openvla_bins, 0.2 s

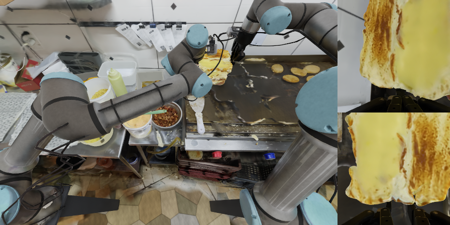R 348 -283 755, -4 50 87, 7 -86 50, 30. L 152 -288 772, 17 -8 98, 2 100 8, 0. Camera 594, 0 -55 -83

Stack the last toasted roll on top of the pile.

129 131 132 128 128 128 87 128 131 132 128 128 128 0
